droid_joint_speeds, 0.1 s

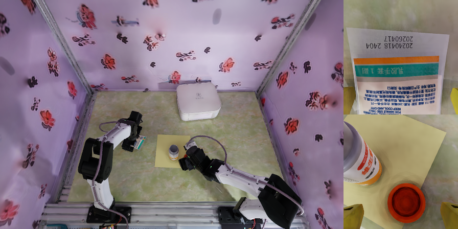R joints 47 81 39 -11 13 17, 262 -77 65, 56 29 -78, 44 -90 -1, 77. L joints -14 110 73 -42 -10 -88, 381 239 19, 20 13 -97, 95 -27 16, 93. Camera -83 17 985, 55 0 -83, 0 -100 0

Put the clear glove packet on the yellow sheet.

[0.23, -0.34, 0.08, -0.55, -0.09, -0.15, 0.00, 0.00, 0.00, 0.00, 0.00, 0.00, 0.00, 0.00]
